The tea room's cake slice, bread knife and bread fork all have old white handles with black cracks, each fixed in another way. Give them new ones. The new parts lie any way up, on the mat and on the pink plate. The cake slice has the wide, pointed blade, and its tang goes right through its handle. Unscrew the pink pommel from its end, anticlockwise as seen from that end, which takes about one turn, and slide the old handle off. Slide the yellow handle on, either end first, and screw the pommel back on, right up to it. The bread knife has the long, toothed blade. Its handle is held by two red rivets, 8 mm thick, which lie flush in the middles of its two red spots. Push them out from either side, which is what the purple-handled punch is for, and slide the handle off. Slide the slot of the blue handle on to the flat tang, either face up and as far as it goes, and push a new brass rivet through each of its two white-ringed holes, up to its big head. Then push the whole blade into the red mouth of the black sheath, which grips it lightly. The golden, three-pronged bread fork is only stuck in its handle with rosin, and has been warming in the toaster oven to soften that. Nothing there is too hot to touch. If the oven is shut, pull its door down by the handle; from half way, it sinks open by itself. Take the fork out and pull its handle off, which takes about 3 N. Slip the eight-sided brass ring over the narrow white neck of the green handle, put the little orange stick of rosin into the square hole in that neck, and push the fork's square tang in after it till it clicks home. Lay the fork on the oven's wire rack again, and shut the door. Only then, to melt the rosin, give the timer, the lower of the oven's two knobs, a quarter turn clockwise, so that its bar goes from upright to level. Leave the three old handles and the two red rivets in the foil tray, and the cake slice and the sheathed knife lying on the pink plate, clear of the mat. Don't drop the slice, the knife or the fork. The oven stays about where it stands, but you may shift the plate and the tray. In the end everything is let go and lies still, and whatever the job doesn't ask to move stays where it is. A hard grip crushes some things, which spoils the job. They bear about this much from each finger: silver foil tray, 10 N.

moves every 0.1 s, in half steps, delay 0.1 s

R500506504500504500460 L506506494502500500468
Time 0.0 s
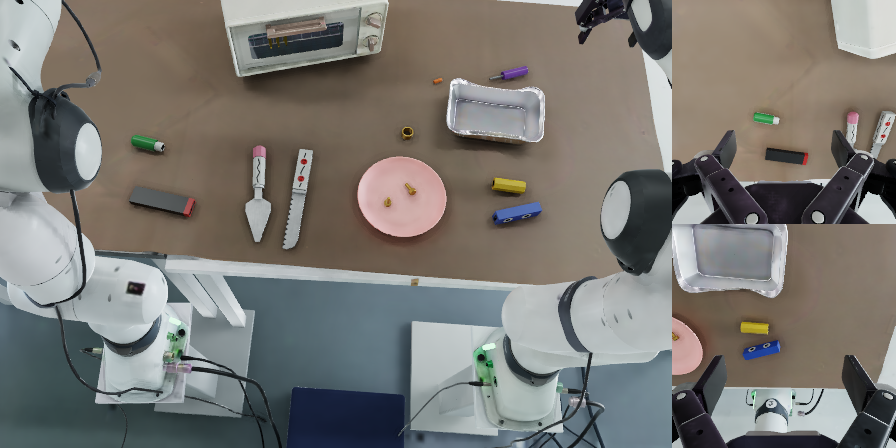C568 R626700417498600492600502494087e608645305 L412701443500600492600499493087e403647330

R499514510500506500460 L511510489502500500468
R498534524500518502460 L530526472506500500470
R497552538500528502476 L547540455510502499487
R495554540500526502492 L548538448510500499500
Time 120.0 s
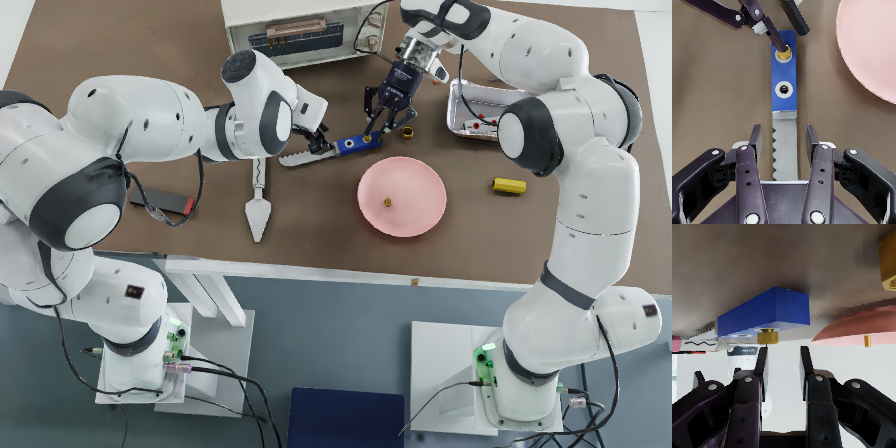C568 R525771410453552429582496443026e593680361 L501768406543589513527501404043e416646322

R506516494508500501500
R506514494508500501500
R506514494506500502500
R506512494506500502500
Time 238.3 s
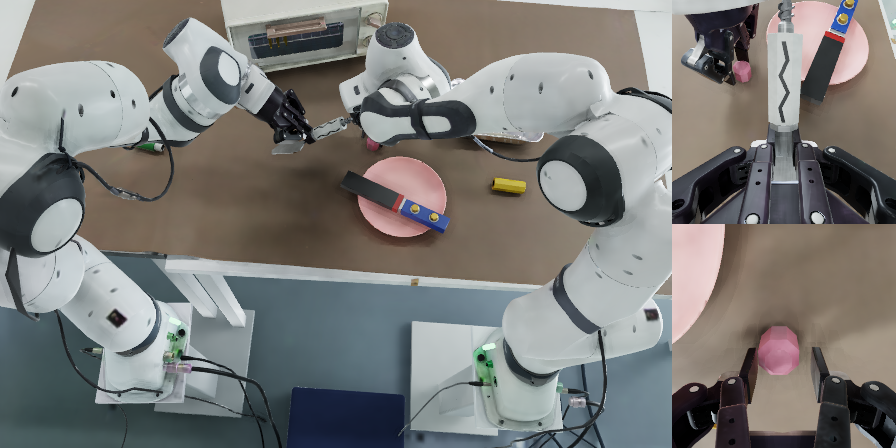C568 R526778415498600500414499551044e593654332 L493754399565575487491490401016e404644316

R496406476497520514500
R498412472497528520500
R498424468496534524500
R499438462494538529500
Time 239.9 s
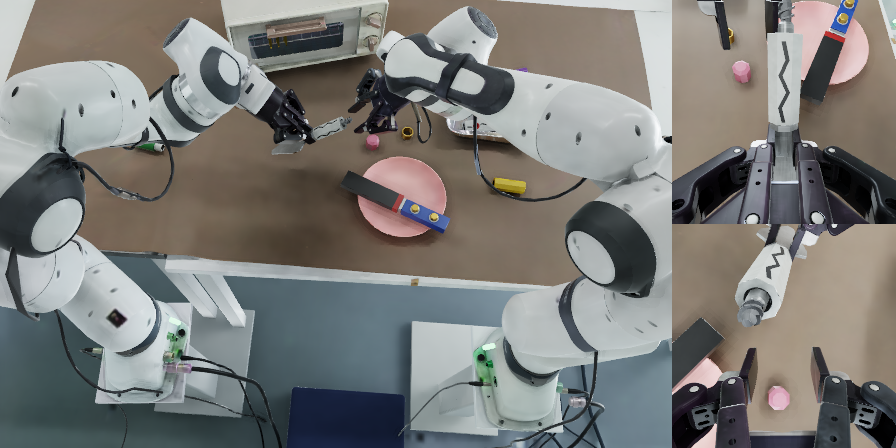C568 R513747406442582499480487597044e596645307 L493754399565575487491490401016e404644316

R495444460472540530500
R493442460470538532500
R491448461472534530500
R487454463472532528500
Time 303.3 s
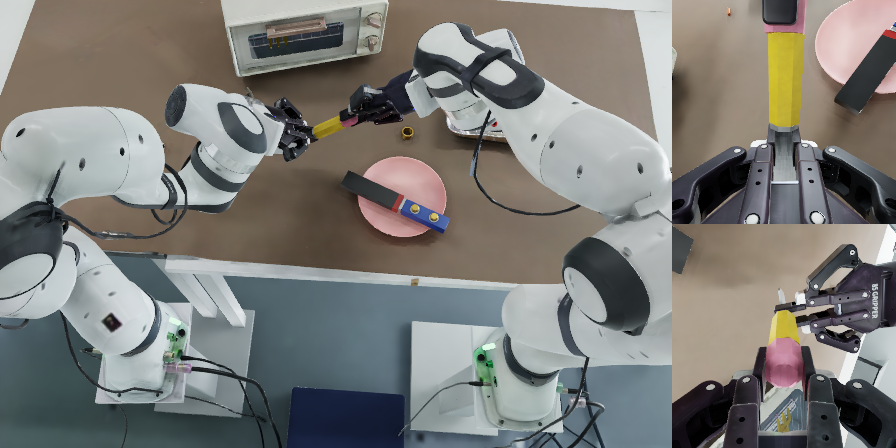C568 R508737399424565502435424490034e593645296 L494753400562573529519522404016e402644307

R502500500500500500512
R511498507 L490510503
R515498511 L486516503
R513496509 L486518503
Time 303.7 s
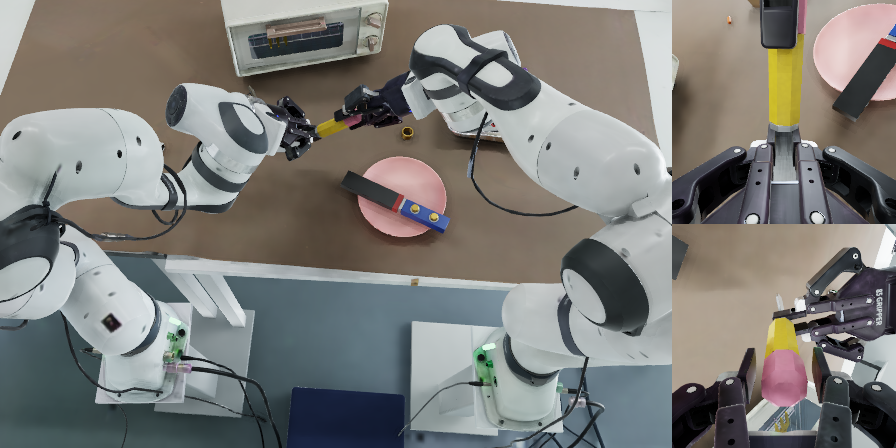C568 R508737399424565502436424491046e593645296 L495751400563572530519523404016e401644307

R508498503 L486516505
R504498500 L488514505
L492510507
L496506506
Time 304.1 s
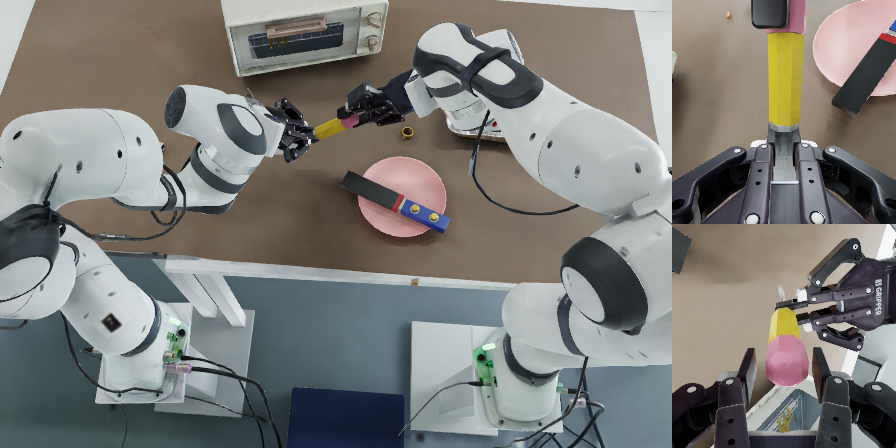C568 R508737400424565502436424491046e593645296 L494753399562572529519522404016e401644307

R506494498 L498504506
R510492497 L500504504
R526480496 L502504504
R542470495 L504502502
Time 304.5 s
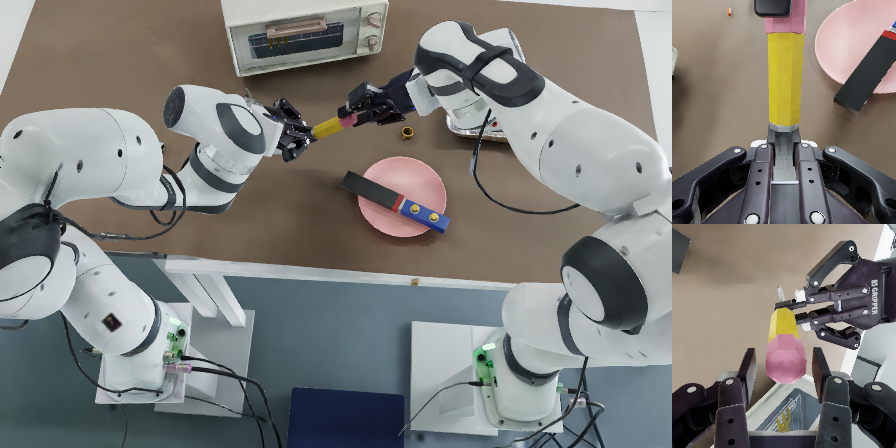C568 R509736400423564501436423491046e593645296 L493753400562573529520522404016e401644307

R566462495 L510502499500504504490
R586456492504498494500 L518500499500504506490
R573466489505500492500 L518500499500504506490
R579476486505500492500 L537502491499508512490
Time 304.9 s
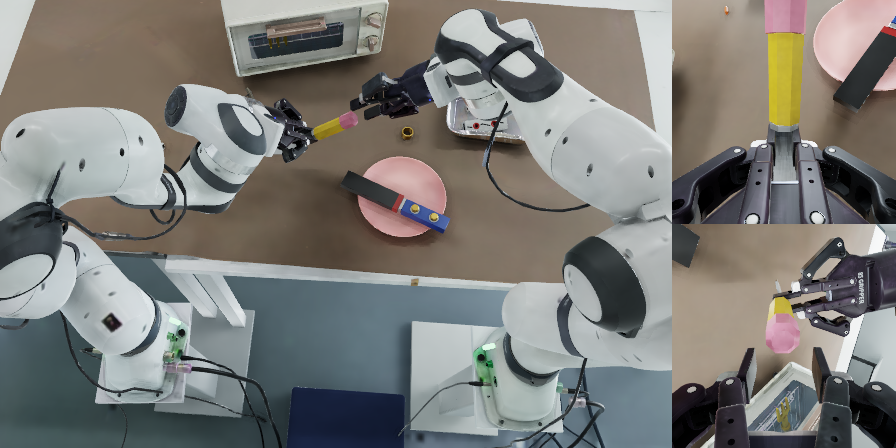C568 R517730402422562501438422491046e594645294 L494754400561574529518523404016e402644308

R587486482503500492500 L553506484497510518490
R591492477503500492500 L561508480498510522490
R601494481503500492500 L569512479498512524490
R605496480503500492500 L573514481498514526490
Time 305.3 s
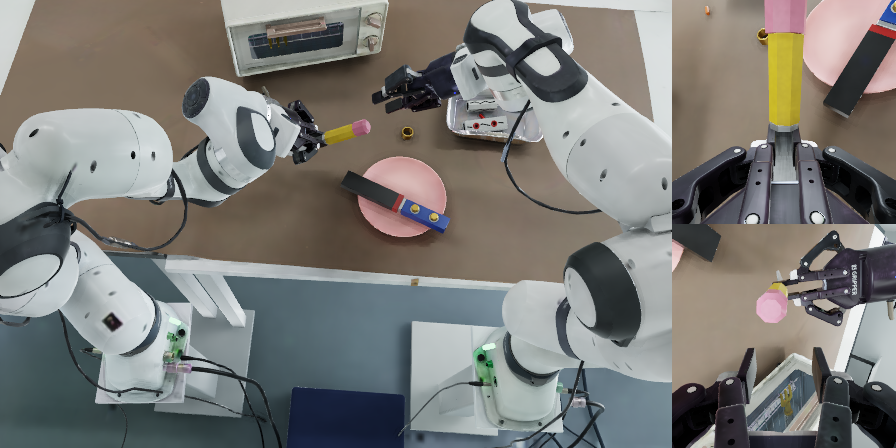C568 R528726402422562501438422490046e594645290 L501755397555580524508523403016e406644309

R603496479501500492500 L575514481498516528490
R605496478501502492500 L579512480496518528490
R605494478501502492500e483506465 L583512480496518526490
R603494479504502494500 L583510482496518526490
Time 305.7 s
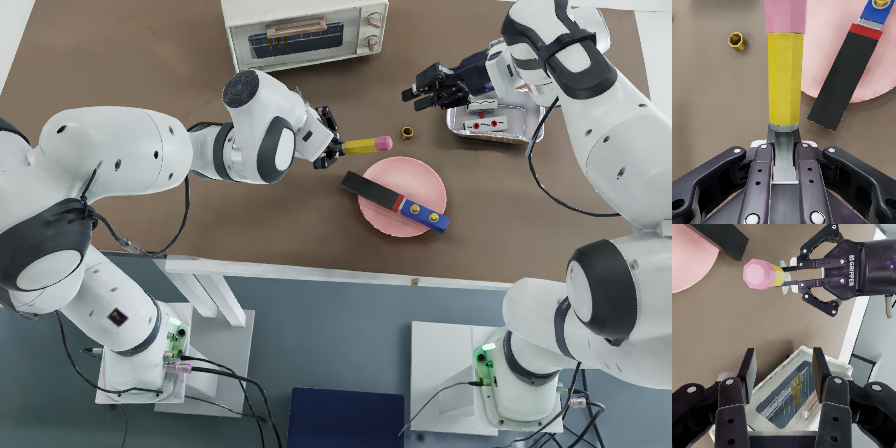C568 R543725402422563501438422491046e595645288 L510757393544588517494522403016e411644312

R603494479504500494500 L585510482496518526490
R605496478501500492500 L589512480494518527490
R601496481501500492500 L589510480494518525490
R599494483501500492500 L593510479494520525490
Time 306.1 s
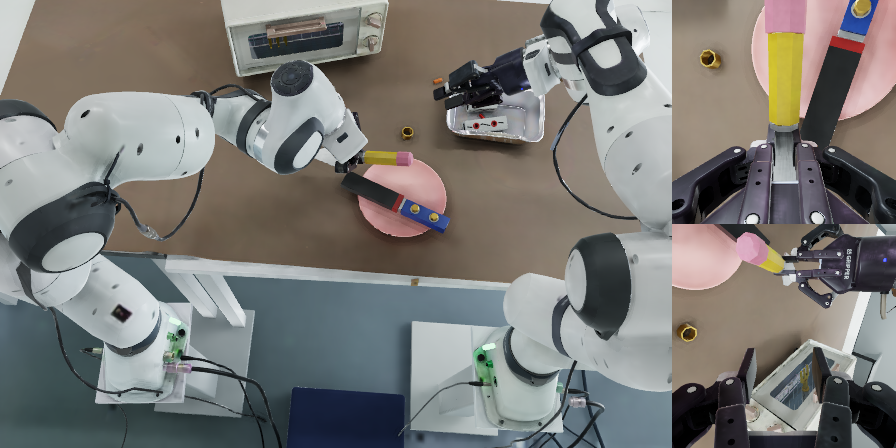C568 R558723402422563501437423491046e595645288 L521759389532594510481517403016e417646319

R597490485502500494500 L595512479492522525490
R595488487502500494500 L593512479492520523490
R595486489502500494500 L595512479492520523490
R598488493502498494500 L595516477491520521490
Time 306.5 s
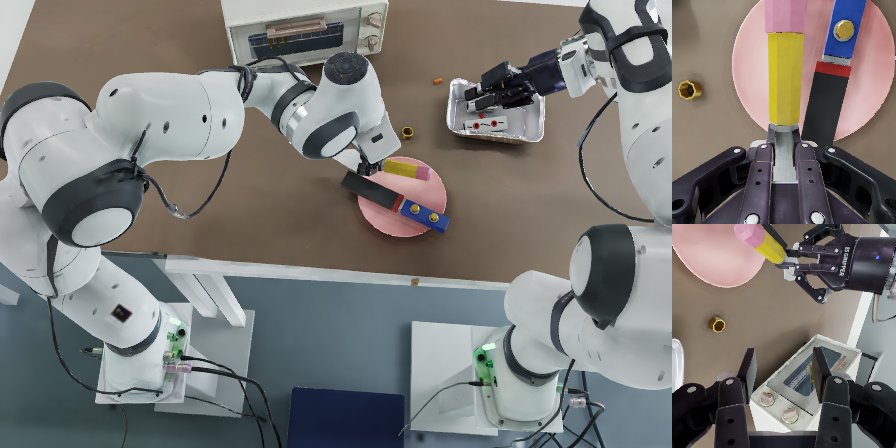C568 R572721401422563502437423491046e597644288 L530761386520598502467509406016e425650328

R596490495 L594516473491520521490
R592492497 L588522476493516519490
R584494500 L577526478495514514490
R574498503 L567528483497510512490
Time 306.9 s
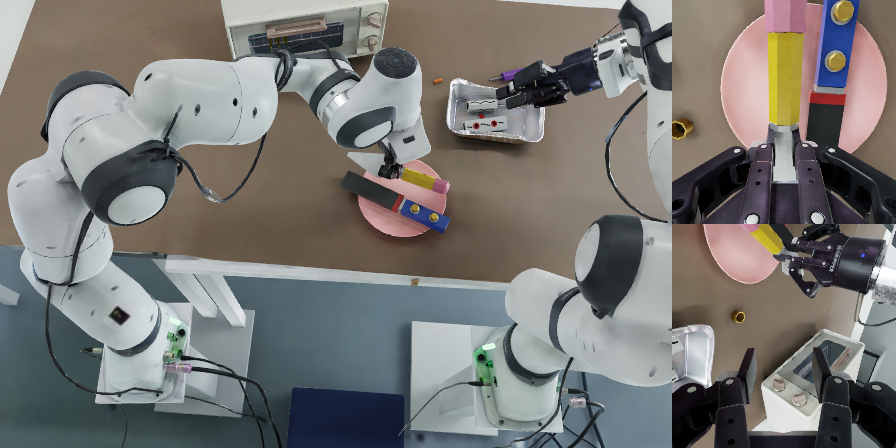C568 R586718400423564504436424490046e598644289 L540764383510599496457500410017e433655336

R552502504 L551520486499506508490
R538506503 L539522489500504506490
R526508502 L531522492
R522508500498496496500 L525522490
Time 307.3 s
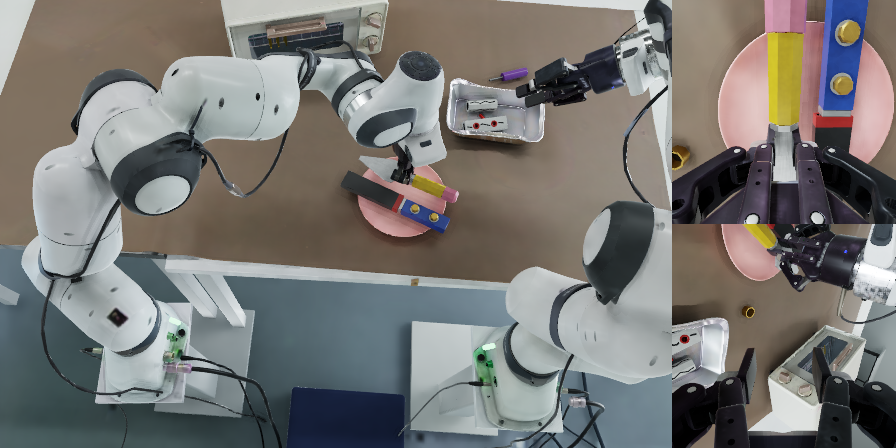C568 R592718400423564504436424490046e600644291 L544769382506600493454496411017e438660340

R520506501 L523520490
R516506499 L521510490
R512506499 L521510490
R510508499 L522510492506498500490
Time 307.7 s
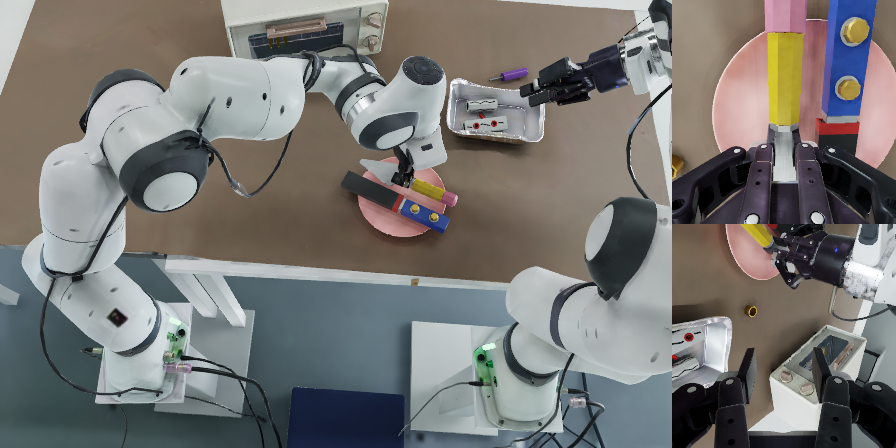C568 R594717401423564504436424490046e601644292 L544772382505600492453495412017e440662342

R510508497 L524512492506498500490
R510508497 L524512492506498500490
R508506499 L524510492506498500490
R504504502 L524508494506498498490
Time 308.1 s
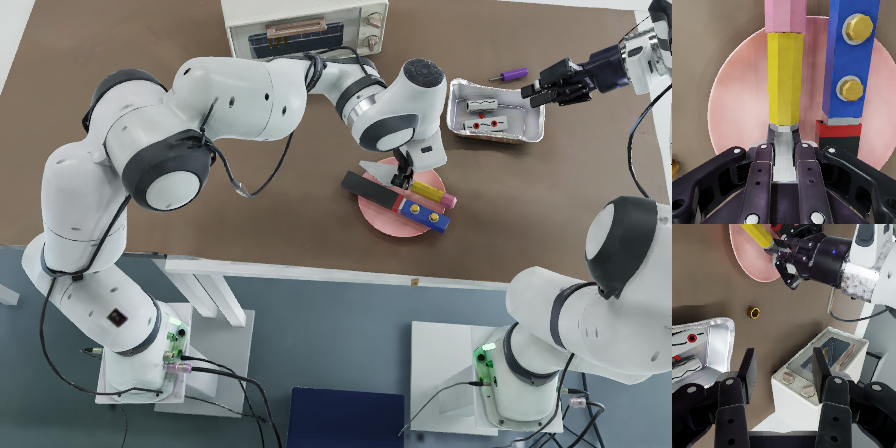C568 R594718400424565502435425490046e601644293 L544774382504600491453494412017e440662343

L524504494508498497490
L524502494508498497490
L524500494508498497490
L522498494508498497490
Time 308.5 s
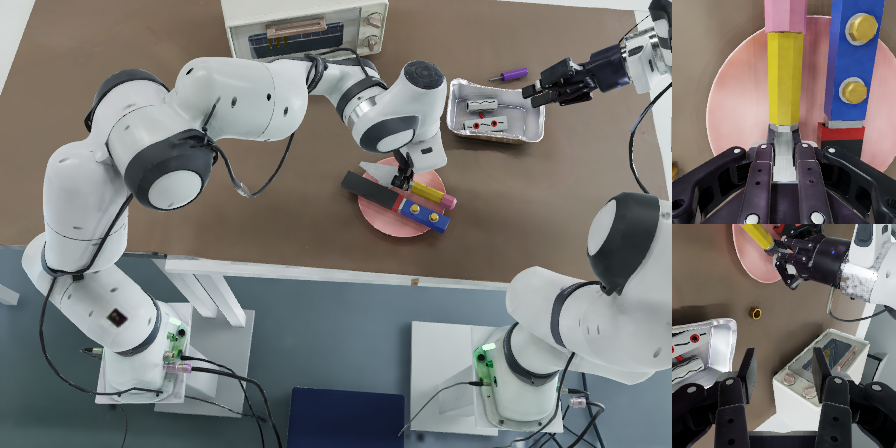C568 R595718401424565502435424490046e602644293 L544775382504600491453494412017e440663343

L522498494506498498514
L522498494506498498514
L520500493506498498514
L514500495504498500505
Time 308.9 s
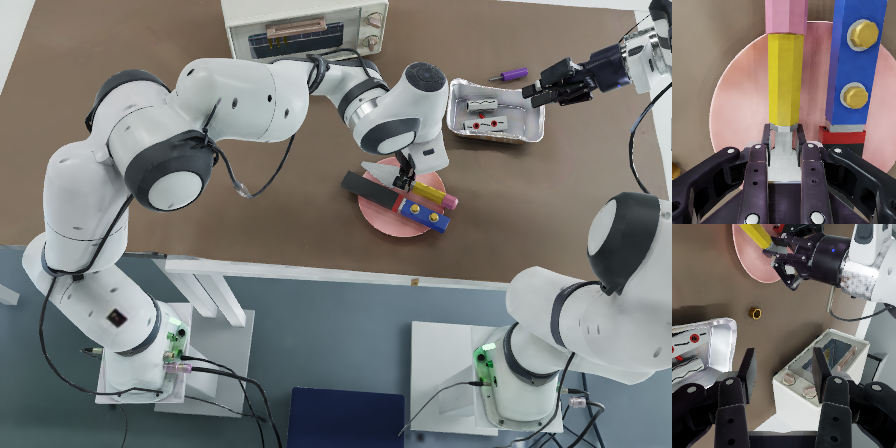C568 R595718401424565502435424490046e602644293 L546774381505600494453497412031e441663343

L506502498
L500504502
L496504506
L496502504
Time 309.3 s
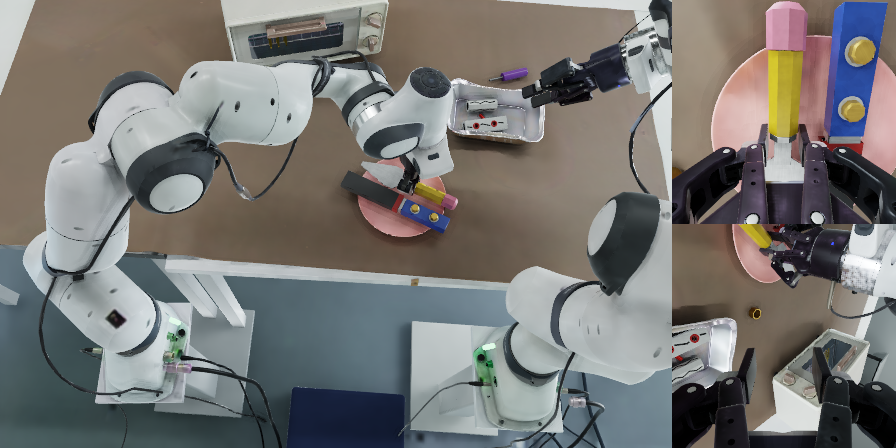C568 R595718401424565502435424490046e602644293 L548775381505600495454498411030e442663342

hold
hold
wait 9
R496504500502498498506 L498492500
R494506500504498496506 L498486500
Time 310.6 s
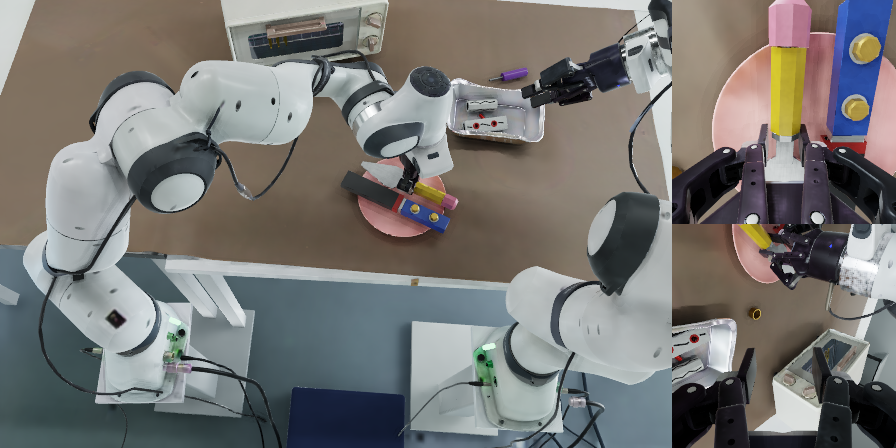C568 R595718401424565502435425489046e601644294 L547775381505600495454497411030e442663342

R482518505511490491506 L494466502500502500521
R475530510519484485500 L490448503500502500521
R463544517524478478500 L470434504500500498520
R455552517528474474500 L452428505500500498507
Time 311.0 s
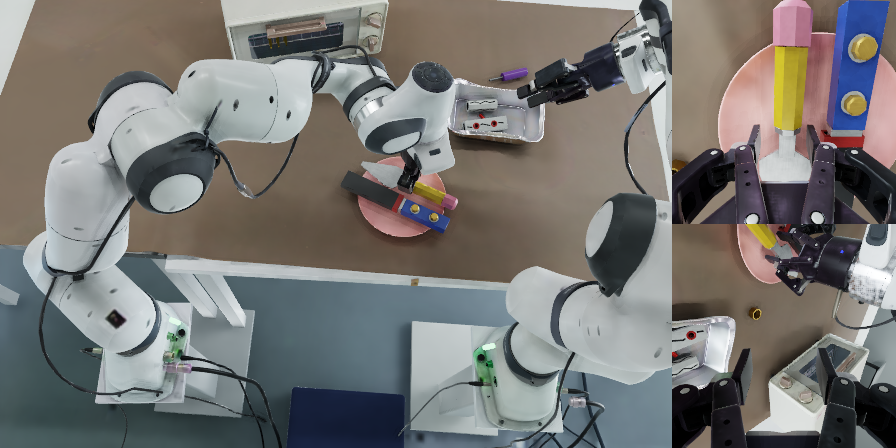C568 R592721402427568501433429480052e601644294 L547770382504600495454498411051e440662341

R453554515528474474500 L424444507
R457550511526474476500 L402464505496498498500
R467544508523478478500 L396482501
R470540506521480480500 L390494500
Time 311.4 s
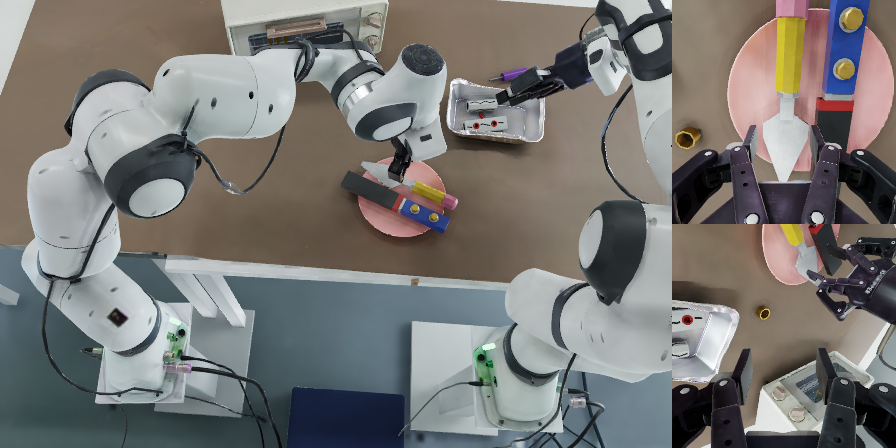C568 R585728405435576500430440462052e599644294 L538763386503600497455498410051e434657337

R472538506521480480500 L392500500498498498500
R472538506521480480500 L392502500
R478530504517486485500 L417502496
R478530504515486485500 L416500498500498494500
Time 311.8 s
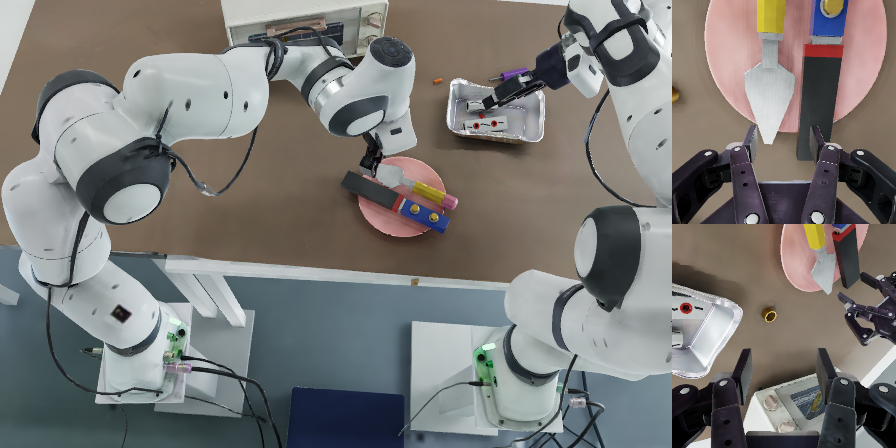C568 R580732406442581500430450450052e598644294 L524763388501600496456497410051e428652333

R478532506515484485500 L412500500500496494500
R474536508517480483500 L402502505500496494500
R478530506513484487500 L420500504500496494500
R476532506513482485500 L414500504500496494500
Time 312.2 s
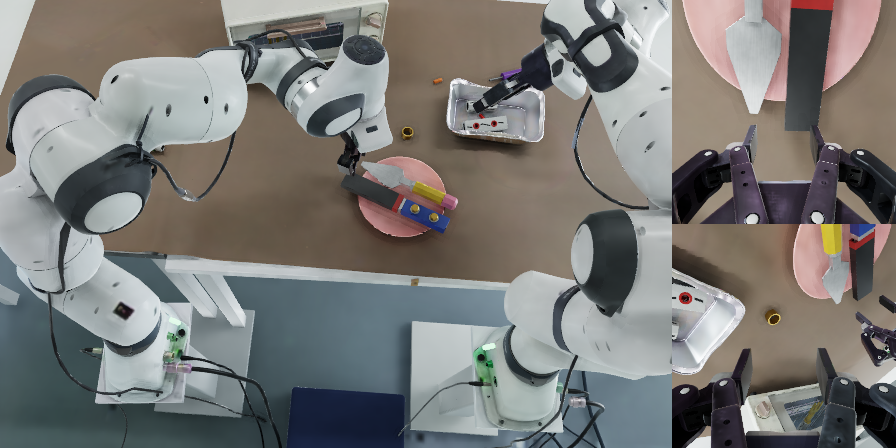C568 R577736407448585500431458440052e597644294 L512764389501600496458496409051e423649328

R479534510513482485500 L412500504502496494500
R475538512515478483500 L402500507502496494500
R479534512511484487500 L420500506502498494500
R475536512511482487500 L416500506502498494500
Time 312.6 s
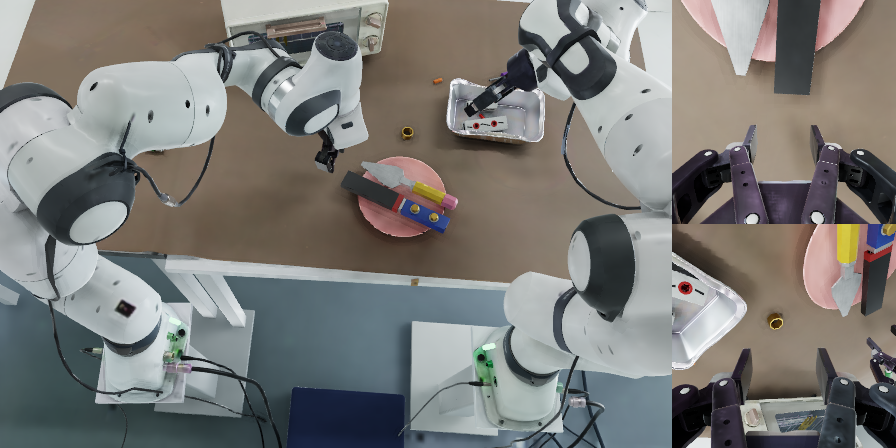C568 R574739408454589501435467432052e596644294 L501764391500600496459496409051e418647324

R475540516511480487500 L412500506502496494500
R471544518513476485500 L402502507502496494500
R475540518509482489500 L420500506501496492500
R471542518507480489500 L418500504501496492500
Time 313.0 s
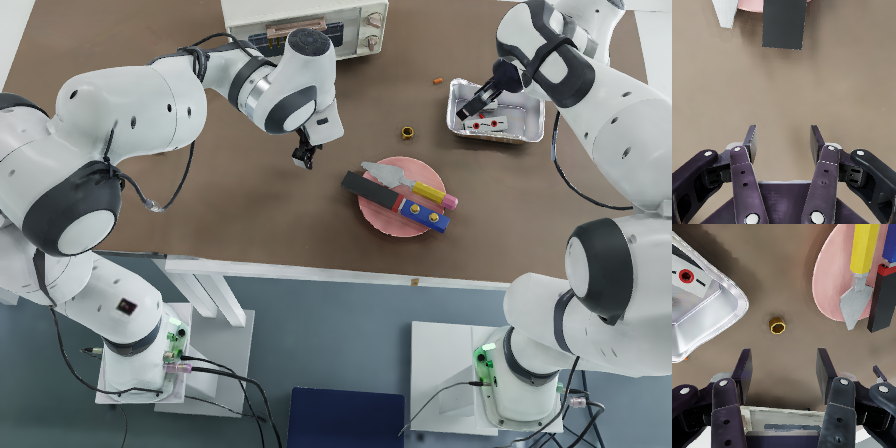C568 R570742409461592502440476424052e595644294 L489764393499600496460496408051e415646319

R471542520507478489500 L414500504503496492500
R470546522509474487500 L404500507504496494500
R472538522507480491500 L422500506504498494500
R470538524507480491500 L418500506504496494500
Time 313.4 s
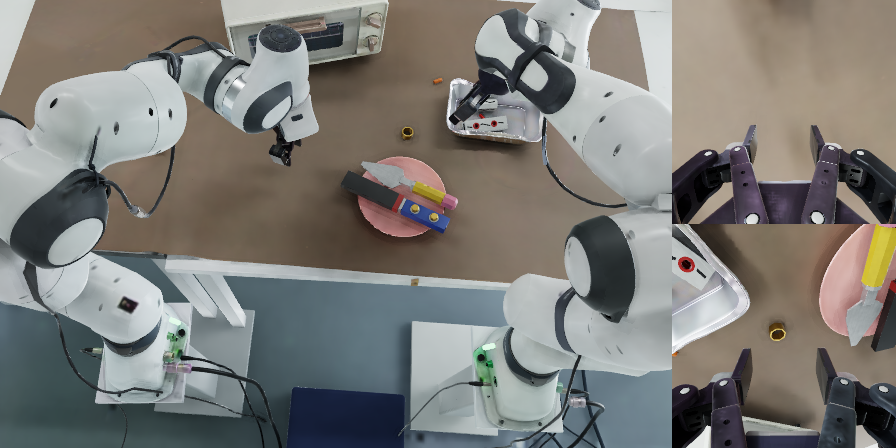C568 R567747409468595501447483417052e596644296 L477764395499600496462496408051e411645315

R468538526507478489500 L416500506503496492500
R464540529507474487500 L406502507503496492500
R466532527505480492500 L424502503503496492500
R462532527506480494500 L420500504504496494500
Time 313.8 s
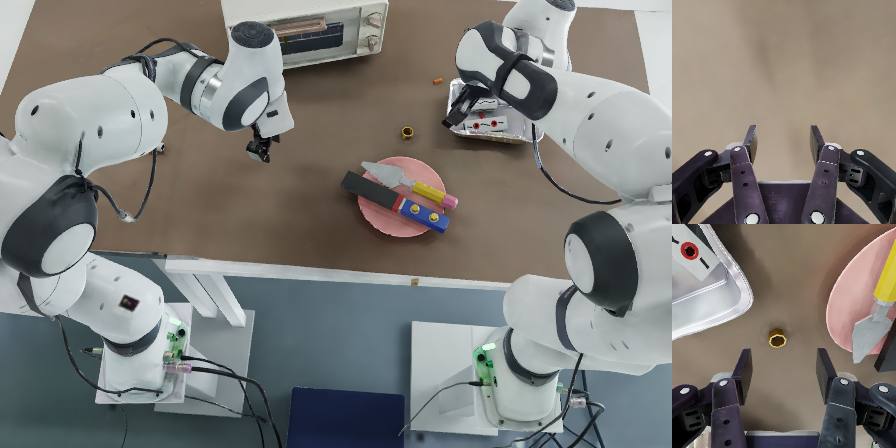C568 R564751410475597501455490411052e596644299 L466765397499600496463496407051e408644311

R464534529505478492500 L418500504504496494500
R460538531505474490500 L408500507504496494500
R464534527504480494500 L424500505504498494500
R460536529504480494500 L420502506504498494500
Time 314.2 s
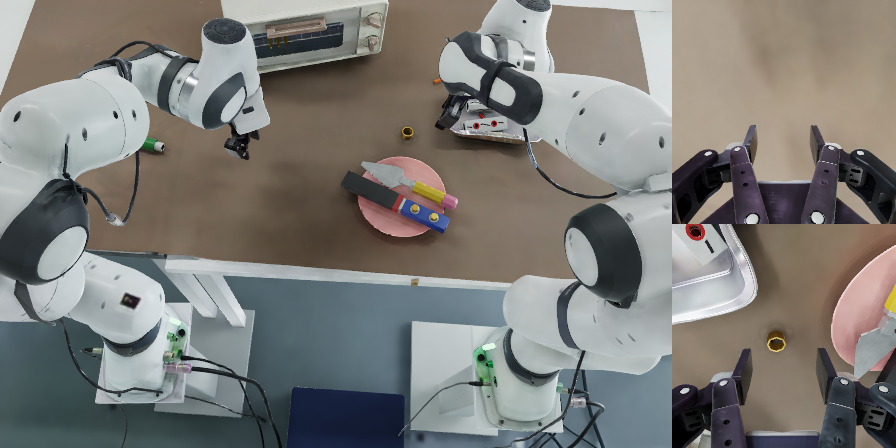C568 R561754412481598502465495406052e596645303 L455765399499600496465496406051e406644308

R460536529503478492500 L416502506506498496500
R456540529503474490500 L404502509506496496500
R458534527502482494500 L422502506506498496500
R456534527500482494500 L416500508506498498500
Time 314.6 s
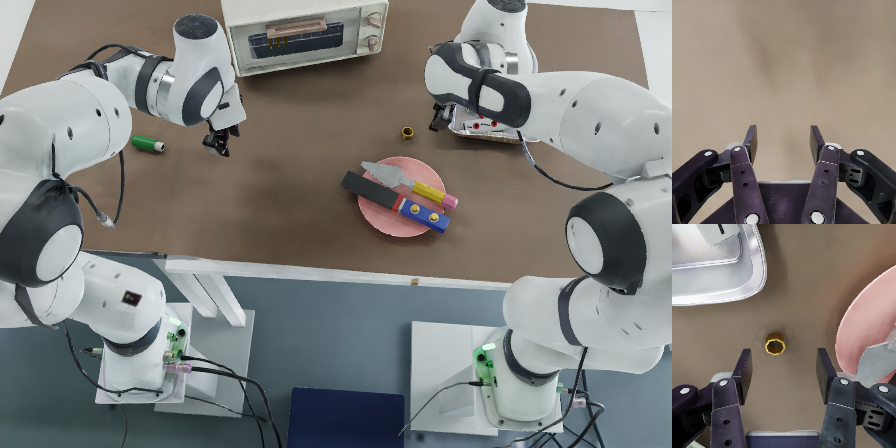C568 R558758413488599502477499403052e597645308 L444765401500600496467496406051e404644306

R456536529500482494500 L412500508508498497500
R452540530501480492500 L401502511508498499500
R456536525500486494500 L418502508508500499500
R456536525500486496500 L416502506508500499500
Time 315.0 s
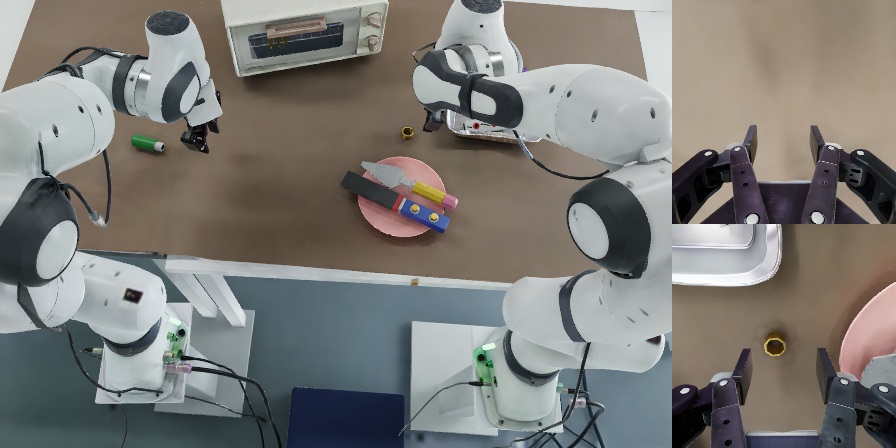C568 R555761415495600501488501401052e599646313 L432765403500600496468496405051e402644305

R458534525500486496500 L414502506506500500500
R456536525500484494500 L402502509506498500500
R459532521500490496500 L420502506506498500500
R463528517498494498500 L416502506508498499500e483502481
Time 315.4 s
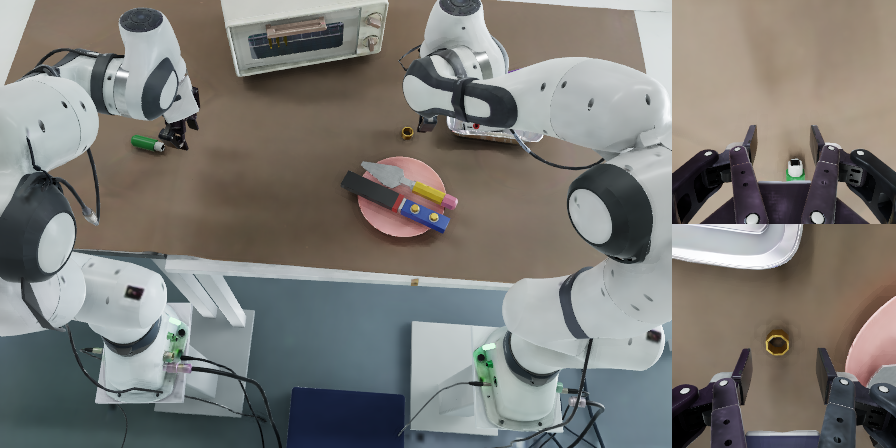C568 R552764417500600502498502400052e599648318 L420766405499600496470496405051e401644304

R469524516498496500500 L414502506508500499500e483502483
R475520514 L410502506508500497500
R477518512498500500500 L428502503506500498500
R479516510 L436502503506500498500
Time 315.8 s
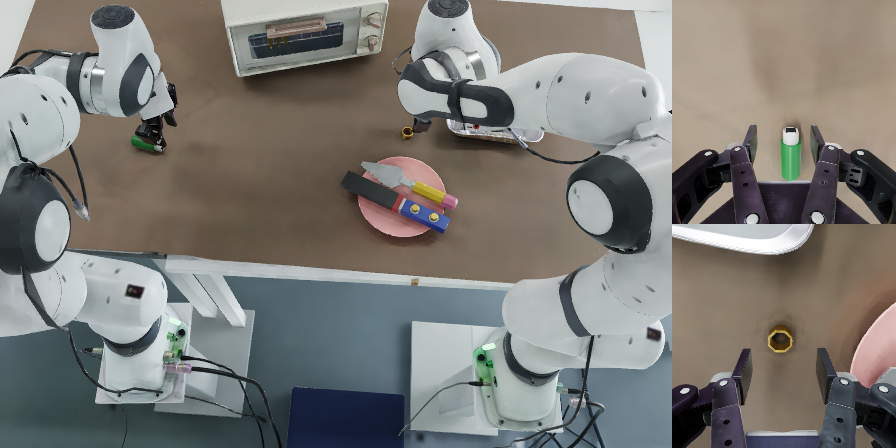C568 R550766418501600502501502400052e600649321 L408766407499600497471497404051e399644304

R479516510 L444502504506500500500
R481514509 L448502504506500500500
R482514507 L452504503506500500500
R484514507 L458504505506502500500
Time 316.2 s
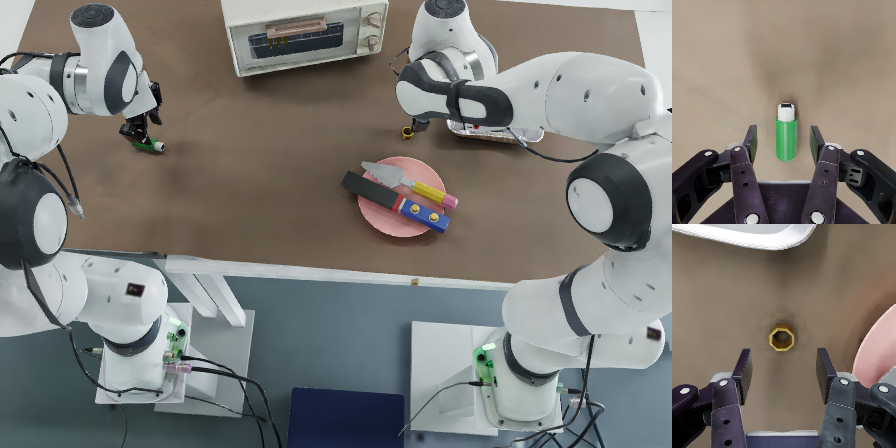C568 R549766418501600502501502400052e600649323 L402766408499600498472497404051e398644304

R490510505 L464504505506502500500
R496506504 L470504504
L472504504
R504496502 L472504504
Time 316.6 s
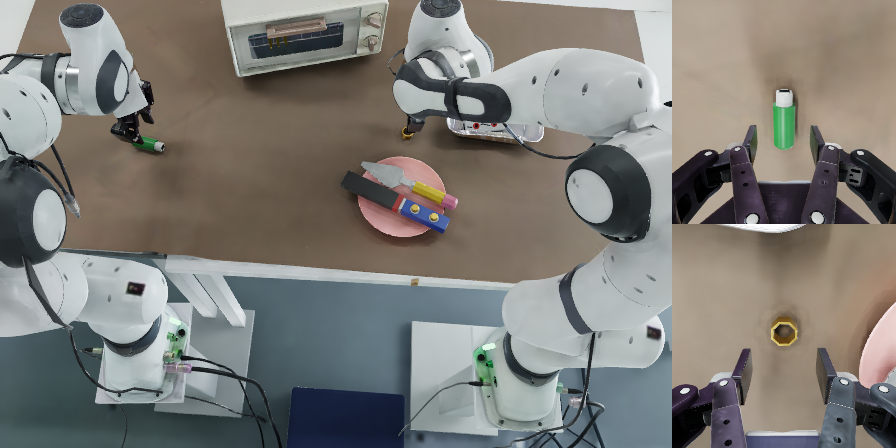C568 R547768419500600501500501400052e600650326 L398766408499600498472498404051e398644304

R504496498 L470506504
R504496496 L474506504
R504496496 L478506506
R504496496 L484506505
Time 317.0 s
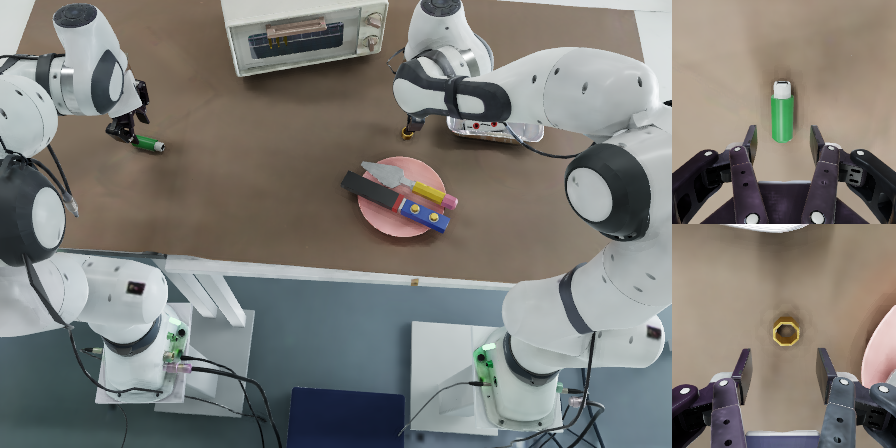C568 R547768419500600501500501400052e600650326 L396766409499600498472498404051e398644304

R504496498 L486506505
R504496498 L488506505
R504496498 L488506505
R504496498 L490506503
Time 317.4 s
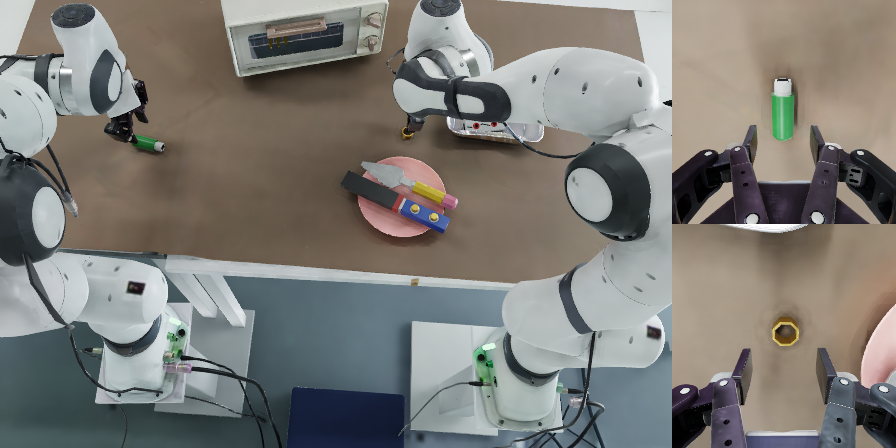C568 R547768419500600501500501400052e600650326 L395766409499600499472499404051e398644304

R504496498 L494506498
R504496498 L498506496
R504496498 L502504496
R504496498
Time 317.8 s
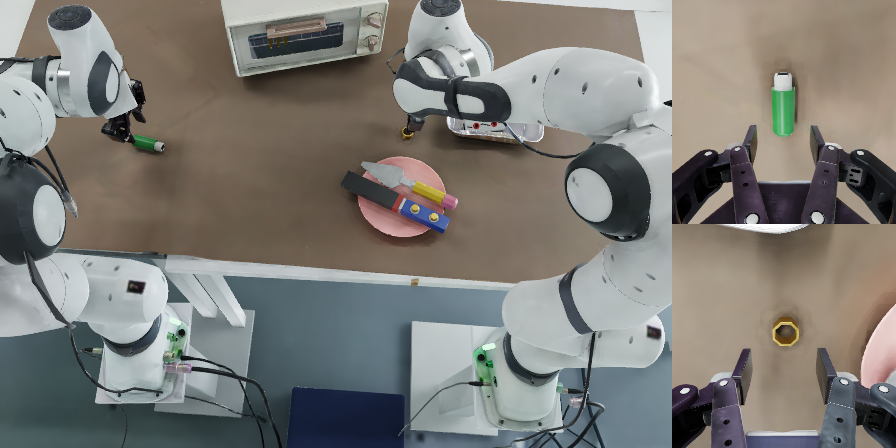C568 R547768419500600501500501400052e600650326 L394766409499600500471500404051e398644304

R504498498
hold
R502502496
R502504496
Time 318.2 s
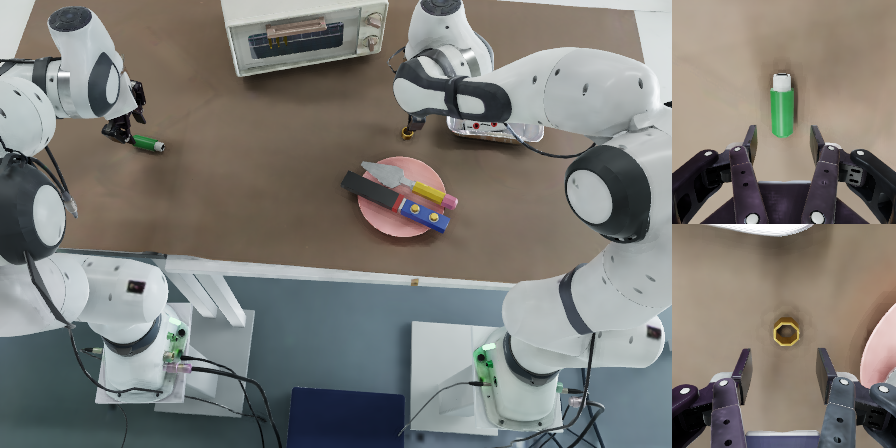C568 R547767419500600501500501400052e600650325 L394767409499600500471500404051e398644304

R500504496
R500502498
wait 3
R500504500 L502502500
R500508500 L502506500
R500520500 L502518500
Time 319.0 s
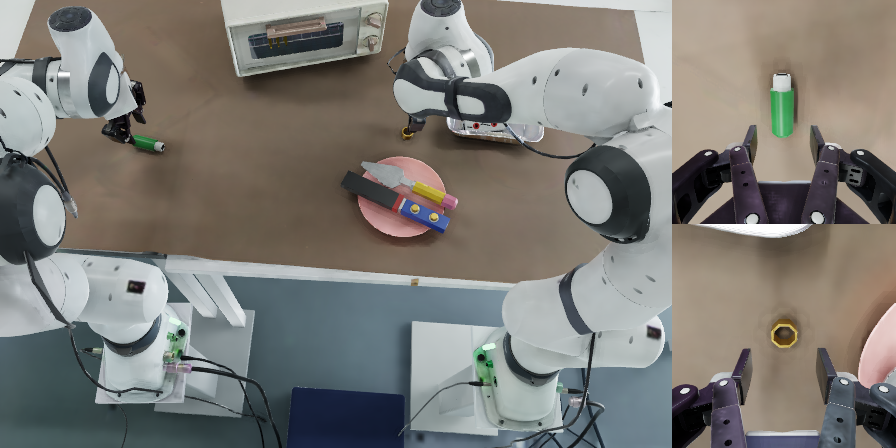C568 R548768419501600501500501400052e600650325 L394767409499600500471500404051e398644304

R498532502 L502530500
R496542504 L502544500
R494550506 L502550500
R491544509 L502542502
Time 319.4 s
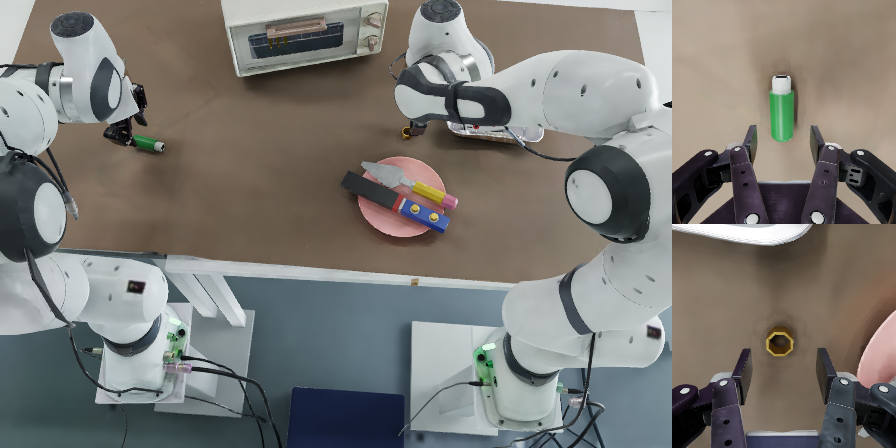C568 R549771417502600501500501400052e600650325 L394770409499600501471501404051e398644306

R487546511 L502538502
R483544513 L502534504
R483544515 L502530504
R481540515 L502524502
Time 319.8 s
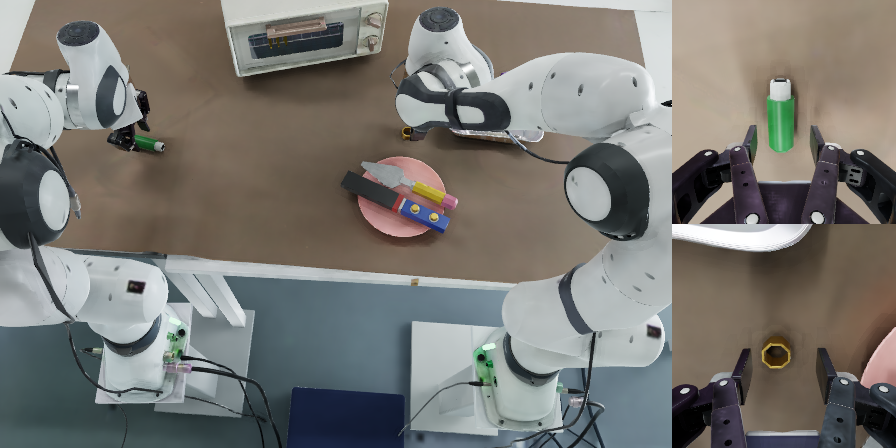C568 R550774417503600501500501400052e600651327 L394775409498600501471500404051e398644309

R483538515 L502524502
R483538515 L502524502
R483538513 L502524502
R483534513 L504522502
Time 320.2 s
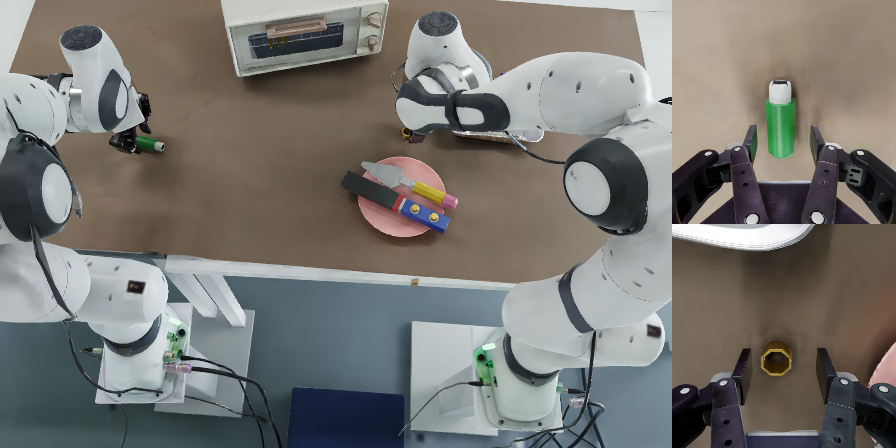C568 R550777417502600501500501400052e601652328 L394777409498600501471500404051e399644312

R483532513 L504520502
R483530513 L504516502
R483526513 L504514502
R483524513 L504510502
